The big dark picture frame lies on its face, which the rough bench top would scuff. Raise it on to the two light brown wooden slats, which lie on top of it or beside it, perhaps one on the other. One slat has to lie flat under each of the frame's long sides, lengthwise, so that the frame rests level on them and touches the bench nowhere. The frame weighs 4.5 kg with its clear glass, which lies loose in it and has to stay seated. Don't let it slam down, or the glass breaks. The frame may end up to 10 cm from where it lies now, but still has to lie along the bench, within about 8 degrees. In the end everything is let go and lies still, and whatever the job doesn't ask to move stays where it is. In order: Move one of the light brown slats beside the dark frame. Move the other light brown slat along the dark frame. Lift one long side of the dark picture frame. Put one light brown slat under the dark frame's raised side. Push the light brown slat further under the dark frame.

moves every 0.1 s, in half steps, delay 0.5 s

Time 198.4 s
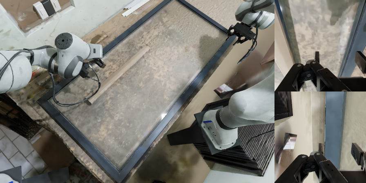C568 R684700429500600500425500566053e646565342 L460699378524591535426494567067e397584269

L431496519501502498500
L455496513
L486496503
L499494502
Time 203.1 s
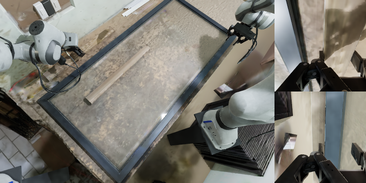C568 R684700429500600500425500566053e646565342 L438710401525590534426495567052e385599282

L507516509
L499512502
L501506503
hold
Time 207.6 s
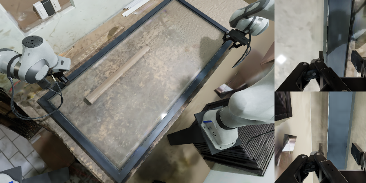C568 R684712429500600499425500566053e647571348 L417712345500600499425500566053e384570262

R501508503 L499508502
R501508503 L499508502
R499506504 L501506503
R499502504 L502508501
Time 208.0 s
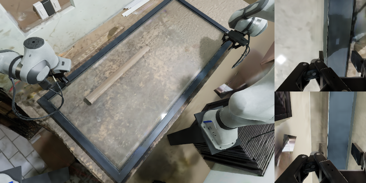C568 R684714429500600499425500566053e647571349 L417713345500600499425500566053e384571263

L500508500
L500508500
L500508500
L500508500
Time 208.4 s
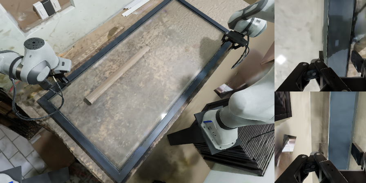C568 R684715429500600499425500566053e648572349 L417714345500600499425500566053e385572263

L500508500
L500508500
L500508500
L500508500
L500508500
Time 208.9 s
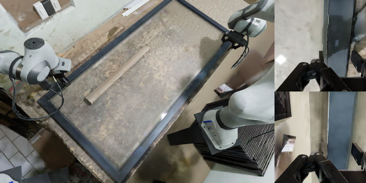C568 R684715429500600500425500566053e648572349 L417714345500600500425500566053e385572263

L500508500
L500508500
L500508500
L500508500
R500504500 L500508500
R500506500 L500508500
R500506500 L500508500
R500508500 L500508500
R500508500 L500508500
R501508498 L500508500
R501508498 L500508500
R501508498 L500508500
R501508498 L500508500
R501508498 L500508500
R501508498 L500508500
R501508498 L500508500
R501508498 L500508500
R501508498 L500508500
R501508498 L500508500
R501508498 L500508500
R501508498 L500508500
R501500498 L500500500
R501492498 L500490500
R501492498 L500490500
R499492497 L500494500
R498494499500500500460 L499500497500500500460
R498496499501500498460 L501502498500500500460
R499496497501500498460 L500500500501500498460
R499496497501500498460 L500500500501500498460
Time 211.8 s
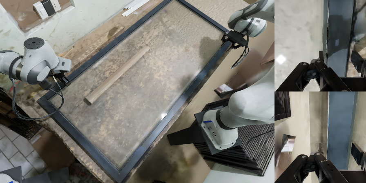C568 R685715429499600500425500566053e648572349 L417713346500600500425500566053e384571263

R499496497500500500464 L500500500501500498464
R499498497500500500464 L500500500500500500464
R499498497500500500464 L500500500500500500464
R499498497
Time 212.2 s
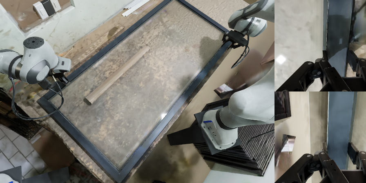C568 R685714429500600500425500566036e648572349 L417713345500600500425500566036e384571263

R499498497
R499498497
R499498497
R499498497
R499498497
